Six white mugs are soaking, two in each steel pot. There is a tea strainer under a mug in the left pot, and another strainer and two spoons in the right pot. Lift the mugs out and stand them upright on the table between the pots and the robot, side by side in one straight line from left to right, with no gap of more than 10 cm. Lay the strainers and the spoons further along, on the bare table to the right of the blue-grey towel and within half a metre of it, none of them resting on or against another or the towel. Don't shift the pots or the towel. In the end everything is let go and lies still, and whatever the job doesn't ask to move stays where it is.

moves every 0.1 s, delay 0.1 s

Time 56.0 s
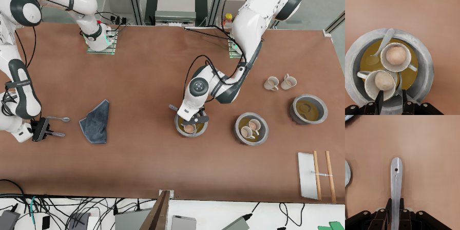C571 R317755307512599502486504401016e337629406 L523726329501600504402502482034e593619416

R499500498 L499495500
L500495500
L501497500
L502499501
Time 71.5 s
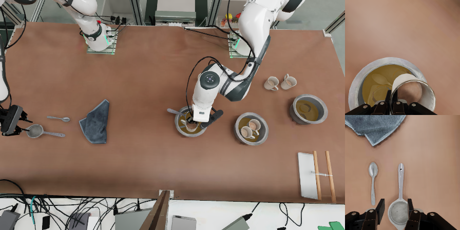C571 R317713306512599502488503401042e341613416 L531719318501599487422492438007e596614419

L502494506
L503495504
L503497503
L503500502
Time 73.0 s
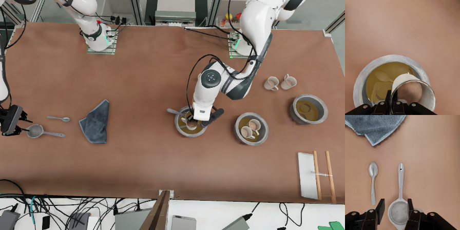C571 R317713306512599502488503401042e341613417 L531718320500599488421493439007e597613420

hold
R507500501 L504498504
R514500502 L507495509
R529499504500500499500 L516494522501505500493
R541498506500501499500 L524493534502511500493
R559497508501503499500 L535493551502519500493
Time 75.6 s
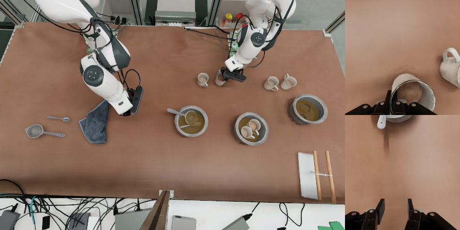C571 R453708333517598508480511403042e380605423 L584745397488599498405489528007e621589461

R598504498505505497500 L486509488501501501523
R593509497505505497500 L487505488501501501523
R587513496505505498500 L487503489501501501510
R570523493504505498500 L489495492
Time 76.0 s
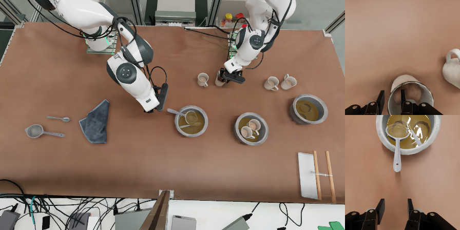C571 R480708338519598510478514403042e391613418 L584748396487599498405488528030e619589457

R555532491503504499500 L490487494
R534534488503504499500 L491472495
R519532486503504499500 L493458496
R510521485502504499500 L499448484500502499500
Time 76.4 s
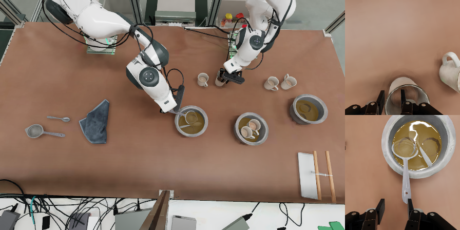C571 R496715340519597512478516404042e399623414 L582745395487599499405487529030e620589459

R506511485501504499500 L507444473499502499500
R506505487500504499500 L517450454496515498500
R506502489500503499500 L523459441495527497500
R506503490500503499500 L529470423494537496500
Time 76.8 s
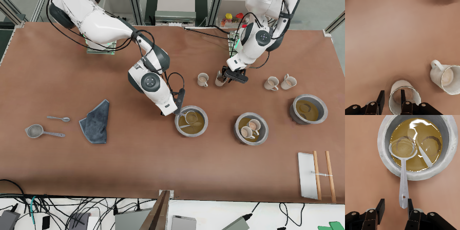C571 R496719339520597513477517404042e400626412 L582732387485599498408487537030e625588467

R506503491 L532478411494541494500
R506502492 L534486401495543493500
R505500495 L534493396496544492500
R503498498 L533498393496544491500
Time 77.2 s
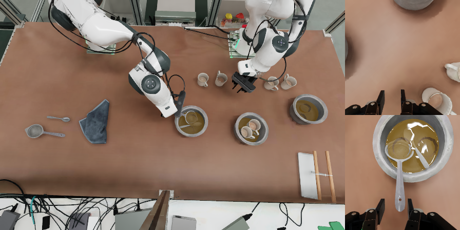C571 R497720336520597512475517405042e401628411 L591722364485599494431494572030e626589461

R501497500 L534500393496544490500
R499497502 L531505403497543490505
R498497502 L528508413497543490505
R498499502 L523518429499531491500
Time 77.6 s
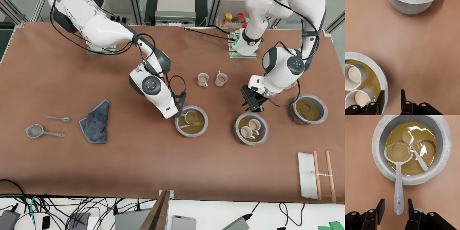C571 R498720336521597512475518405042e402630411 L600719336487599492469503595032e622593443

R498499502 L519526442500520493500
R498500501 L513530461501510494500
R498500501 L509531474502506495500
R498499501 L506522483502503496500
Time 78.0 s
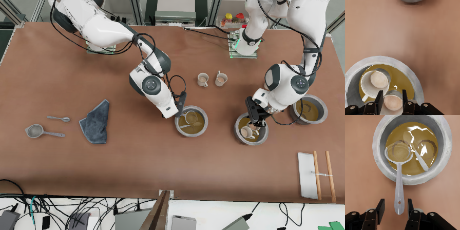C571 R498719336521597513475518405042e402630411 L605726322489599493489506599035e620599429

R498499501 L504512488501502497500
R498499501 L504505490500502497500
R498499501 L504501491500502497500
R498499501 L504501492500502497500
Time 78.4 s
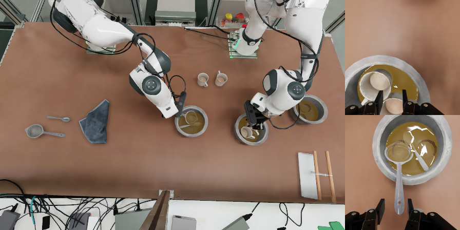C571 R498719336521597513475518405042e402630411 L605730320490599494490505599035e619602425

R498499501 L504501492500502497500
R498499501 L504502494
R498499501 L503503496
R498500501 L501504498
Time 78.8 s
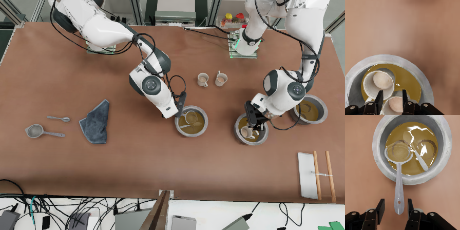C571 R498719336521597513475518405042e402630411 L606729318492599493492506599035e619602425

R498500502 L500503500
R499500502
R499499502
L500498501
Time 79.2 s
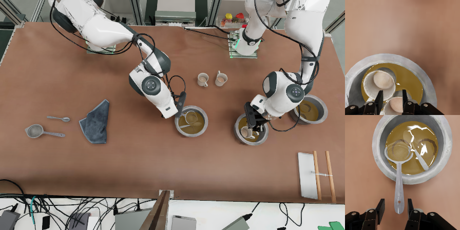C571 R498720336521597513475518405042e401630411 L606730318493600494493505600035e619603424

L500498501
L500498501
L500498501
L500499502
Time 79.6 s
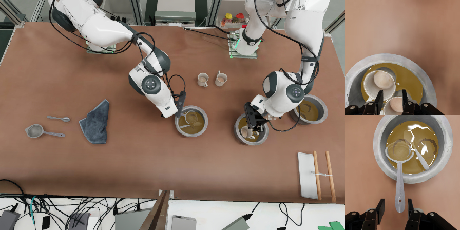C571 R497719336520597513475518405042e401629411 L606730318493600494492505600035e619603423

L500499502
L500499502
R500506499500498500500 L499506501
R500512499500497500500 L498513500
R500520499500496500500 L497522500
R502525499500496499500 L497531498
R505529498500496499500 L497535496
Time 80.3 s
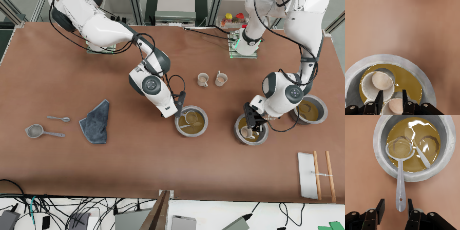C571 R497721337519597513476518405042e401629411 L605732318493600495492504600035e619604422

R507532497500497498500 L497537495
R509531497499497498500 L497534495
R510529496499498498500 L497530494
R509521496499498499460 L498520494498499501466
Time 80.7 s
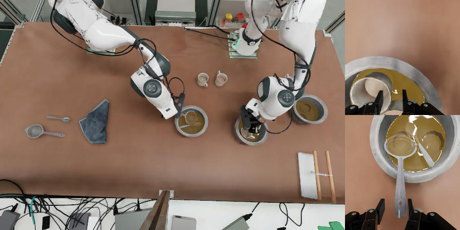C571 R497728338519597514477519405042e401631410 L605742319494600496492504600035e618607418

R508514496499498499460 L498512493498499502466
R508509495499498499460 L499506493498499502468
R508507495499498499475 L499504494498499502485
R508507495499498499479 L499505496499499502494
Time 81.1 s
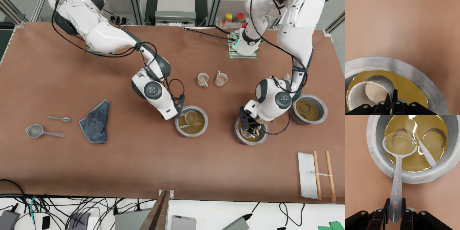C571 R497731339519597515476519405022e402632409 L605745318494600495492504600006e617609416

R508506495499498499479 L498504496499499501494
R508500495499498499479 L498498496499499501494
R507494495 L498492496
R506484495 L498482497
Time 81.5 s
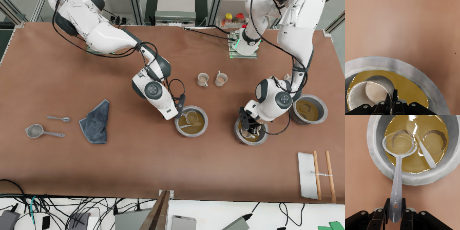C571 R498731338520597514478518404022e402633409 L605745318494600495492505600006e618609416

R503475495 L498472497
R501462495 L498457500
R499451495 L499444503
R498446496 L500437506
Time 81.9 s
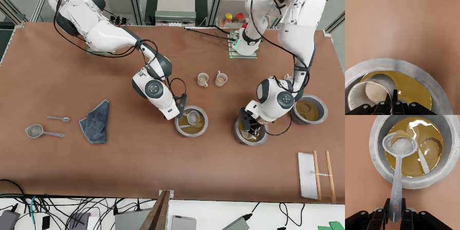C571 R499725336521597513478518404022e403633409 L604740315493600494491506599006e618608418

R498444497 L502436508
R498453499 L504447509
R498462501 L505458509
R499476503 L506474509
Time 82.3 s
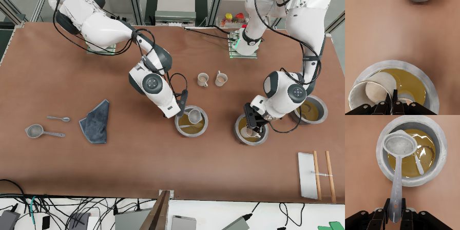C571 R499712334520597513479517404022e403631410 L603724315491599493491506599006e619603424

R499486504 L506485508
R498492505 L506491507
R498494505 L506493507
R498494505 L506493507
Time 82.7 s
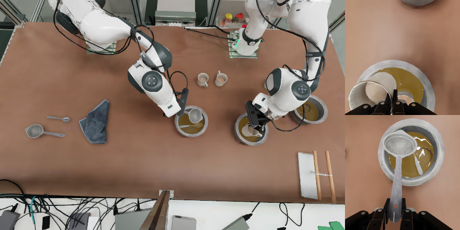C571 R500708333520597513479517404022e403631411 L603721315491599493491506599006e620601426

R498494505 L505492506
R499494505 L504492505
R500494504 L502494504
R500495503 L500497503
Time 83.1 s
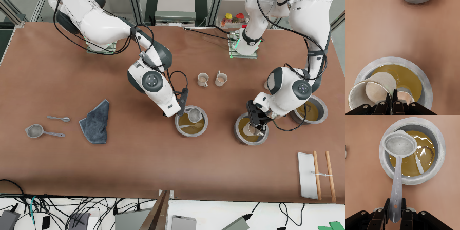C571 R499708334520597513479517404022e403631411 L604720316493600494491505599006e620601427

R500497503 L499501503
R500498502 L499503503
R500499502 L499503502
L499502501
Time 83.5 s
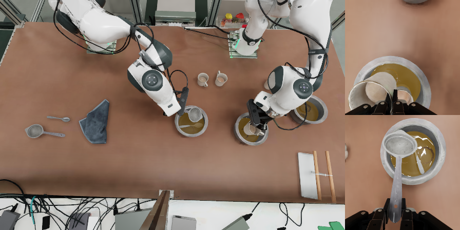C571 R499707334520597514479518404022e403631411 L605719317493600495491505599006e620600428

hold
hold
L500499498
hold
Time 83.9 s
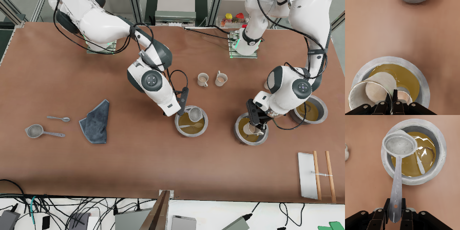C571 R499707335520597514479518404022e403631411 L604719317493600495491504600006e620600428

hold
hold
hold
hold
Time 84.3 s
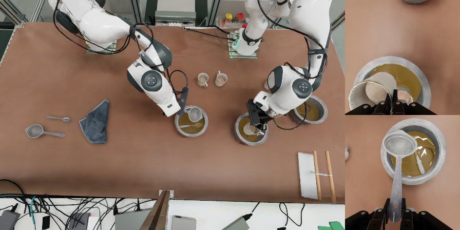C571 R499707334520597514479518404022e403631411 L604719317493600494491505599006e620600428

hold
hold
hold
hold
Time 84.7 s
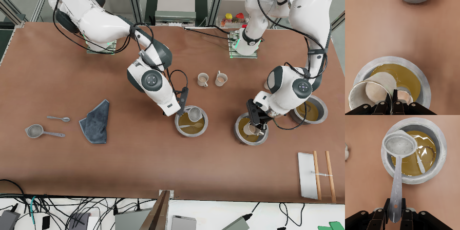C571 R499707335520597514478518404022e403630411 L604719317493600494491505599006e620600428

hold
R495497500 L499496505
R490494501 L499491509
R474492503499500498490 L498490517500498500494
R461492505498499496490 L498490523501496500494
R439493508497499493490 L498492527502487500494
R423495513497497492490 L498494527503479500494
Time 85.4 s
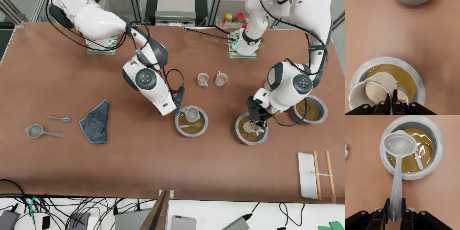C571 R494705334522597513477518404022e398624413 L604717321493600494488505599006e620598431

R409496520496496491490 L498496532504469499494
R402498525495496492490 L498496537505462499494
R401498527494496492490 L497497547506456498494
R402498528493496492490 L497496555507453498494
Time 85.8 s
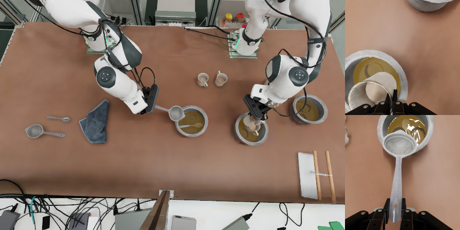C571 R468705335531594511478518404022e382607422 L602716329495600495456502590006e621595438

R405498527493496492490 L497496562506451497494
R408497524492495492490 L497495565506450497494
R410496522492495492490 L497495567505450496494
R413495519492495492490 L497494567504450496494
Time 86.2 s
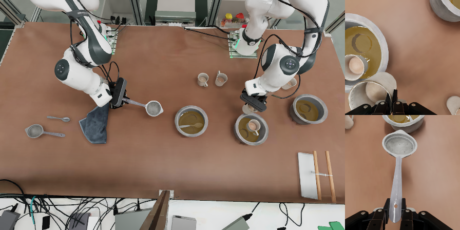C571 R437705341540591508480517404022e371595437 L600717346499600500417499555006e622591448

R414495517492496492490 L497494567503450495494
R414494516492495492490 L496494566503450495494
R415493517493495492490 L497496564502450494494
R416492516493494492490 L497497560502450494494
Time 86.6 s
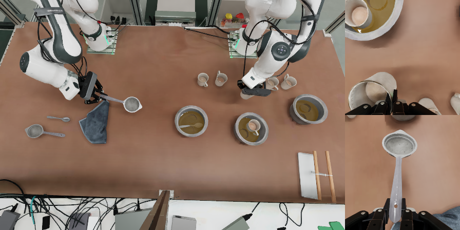C571 R408706346548588503481513403022e367590448 L599717366502600504400502504006e625589460

R418492515493494492490 L498501552501453493494
R419492513493494491490 L499505544500455494494
R419493511493495491490 L500507532500462495494
R418493510493495490490 L501508523500467496494
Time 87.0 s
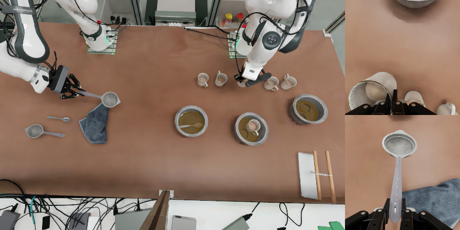C571 R379705351555584499482510402022e363589453 L597719382507599508410510457006e627588470

R418494509493495490490 L499516519500478498494
R417495506493494490490 L497523518500487500494
R416497502493494490490 L496537516500494501494
R413500498493493490490 L495548514500496502494
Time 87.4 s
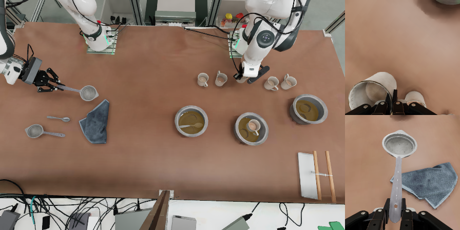C571 R352703357562578493482506402022e357589454 L598725390510599509422513439006e627588472

R409504498494493491490 L495550507501497502494
R406507498495492491490 L495549501502498502494
R406513500496492492490 L494541496503498501494
R407519501497491492490 L494534493503498501494
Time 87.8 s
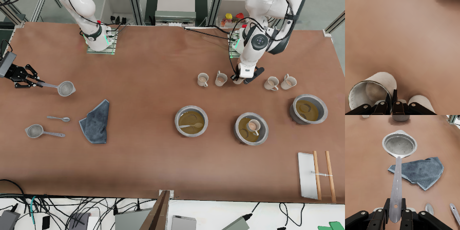C571 R326701360570571487481500402022e346593449 L598738394509599507422511438006e624588466

R419533501497491493490 L494528492502498501494
R430545500498491494490 L495523491
R448566499499491496490 L495516490
R463580498500491498490 L496510490
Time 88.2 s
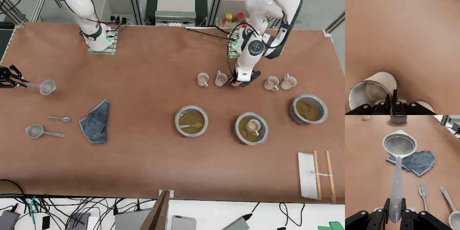C571 R302707362574565483481497402022e331602440 L597746395508599508423511438006e621589458

R478589497501491499490 L496506490
R487594496501491501490 L496504490
R492586495500492501490 L496504490
R495576494499492501490 L496504491
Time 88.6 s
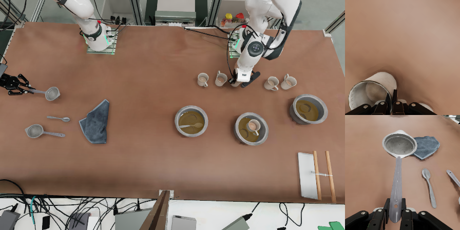C571 R296731363576563485482499402022e320613432 L597747394508599508423511437006e621590456

R496559493499492501490e472539488 L497504494
R496546492498493501490e475533493 L498504497
R495534493498493501490 L499503501
R494528495498494501490 L500502502
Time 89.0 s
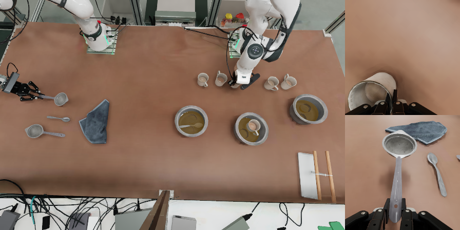C571 R297747362576563487483500401022e314622428 L596747391508599508423511437006e620590453

R493520497498494501490 L500502503
R495516497498493501490 L500502504
R496512496498493501490 L500502504
R497511496498493501490 L500502504
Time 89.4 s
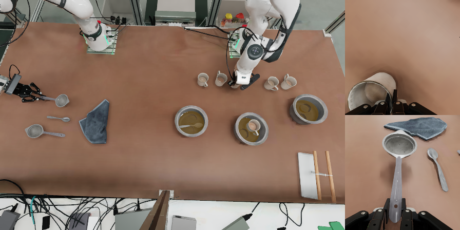C571 R296751362576563486482500402022e312625427 L596747391508599508423511437006e620590453

R497511497498493501490 L500502504
R497511497498493501490 L500502504
R497511497498494501490 L500502504
R497509497498496500490 L500502504
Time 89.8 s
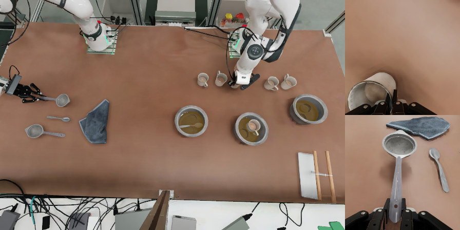C571 R296752362576564489486499401022e311626427 L596747391508599508423511437006e620590453

R497505499 L500502504
R498501500 L500502504
R500498501 L500502504
R501496501 L500502504
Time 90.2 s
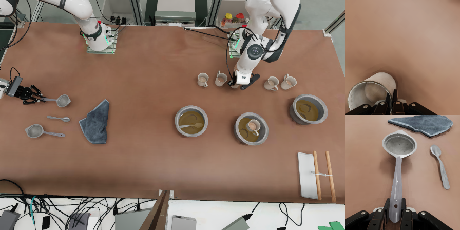C571 R295755361576564489489497401022e309629427 L596747391508599508423511437006e620590453

R503495501 L500502504
R503496501 L500502504
R503496502 L500502504
R502496502 L500502504
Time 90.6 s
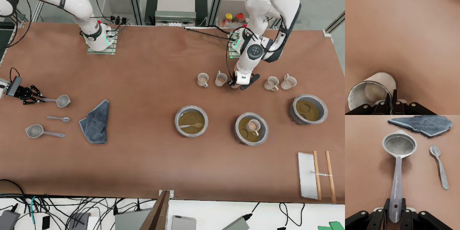C571 R295754361576564489489497401022e309629427 L596747391508599508423511437006e620590453

R502497502 L500502504
R501497502 L500502504
R501497502 L501502503
R501497502 L501502503
R501498502 L501502503
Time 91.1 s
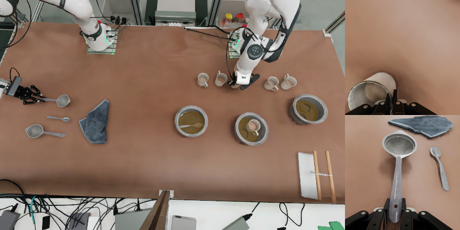C571 R295754361577563490489497401022e309629427 L596747391508599508423511437006e620590453

R501499502 L501502504
R501500502 L501502504
R501500502 L501502504
R501501502 L501502503
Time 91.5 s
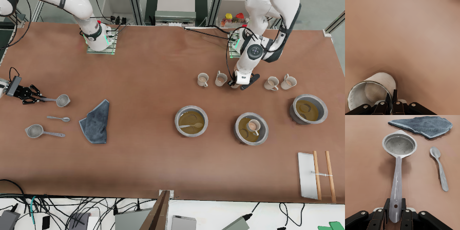C571 R295753361577563490489497401022e310628427 L596747391508599508423511437006e620590453

R500501501501501501520 L501502504501500500524
R500501501501501501520 L501502504501500500524
R500501500501501501520 L501503504501500500524
R500502499500501501513 L500501502501500500511
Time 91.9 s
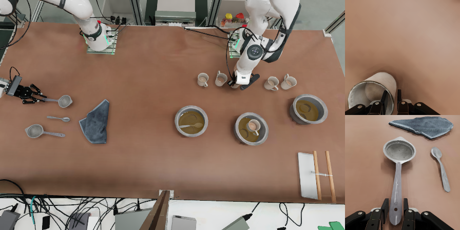C571 R296753362577563490489497401034e310628427 L597748392508599510423512437025e620590452

R499496498e497497507 L499491499
R499490498e497494510 L498481496
R499476497 L498466496
R499464497 L499453497
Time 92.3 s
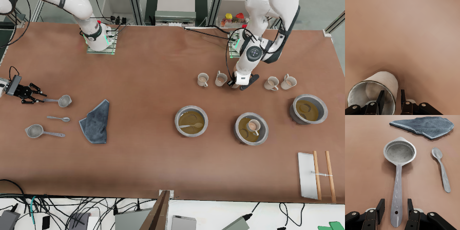C571 R295752362577564490489498401041e310626428 L597749393508599511424514437030e620590452

R499448498 L494445492
R501436500 L489441488497502501500
R502429500 L476446477495494502500
R503427501 L464453468493487503500
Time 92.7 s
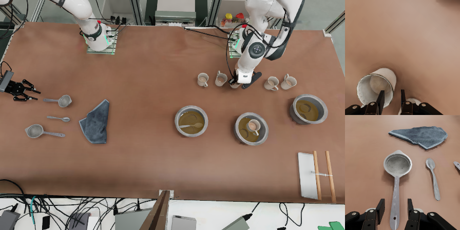C571 R295737361576564489488497401041e313619432 L595738390508599511425514435030e621589459

R503436501 L451464456492479504500
R503445501 L442473448493475505500
R503461501 L436480442494473505500
R502473501e501492512 L432487437495473506500
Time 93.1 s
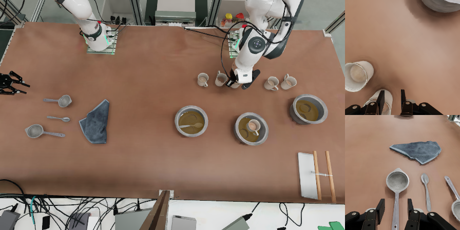C571 R295717361576565489488497401041e319610437 L582727377503600503439504421030e620589460

R502487500e497498508 L430492433496473507500
R501495499 L429494431496473507500
L429494430497473508500
L429492430497473508500
